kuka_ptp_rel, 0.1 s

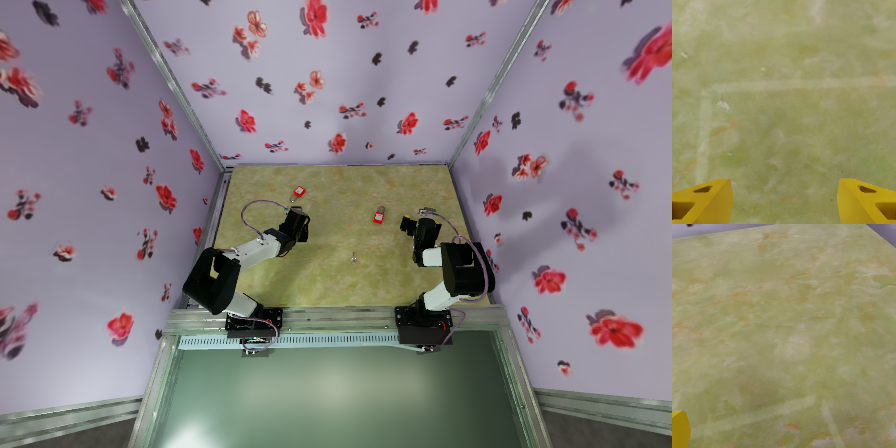R joints 2 90 20 44 14 7, 369 -343 74, 87 -24 -44, -26 -96 0, 94. L joints -32 85 43 -12 -19 -22, 334 164 84, 64 -1 -76, -4 -100 -2, 46. Camera -153 10 973, 49 0 -87, -2 -100 0

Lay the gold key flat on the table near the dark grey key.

L: PTP_REL {A1 -1.93, A2 1.77, A3 3.09, A4 -3.56, A5 0.52, A6 -1.88}
L: GRIP(45.9)
